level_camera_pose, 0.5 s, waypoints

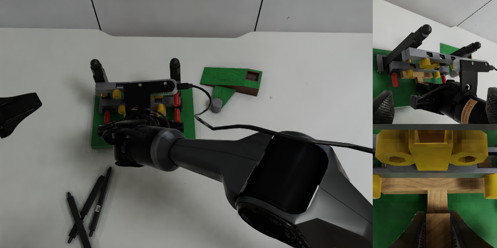R -90 659 347, -4 82 57, 100 1 5, 16. L -250 450 265, 56 44 71, 73 -66 -17, 70. Camera 700, 0 89 47, 100 0 0
R477665337496582557600501505016 L438613316556544571573434483070

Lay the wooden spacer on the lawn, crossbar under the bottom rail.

R478665337495582556600502506030 L438622313559563551569429509057
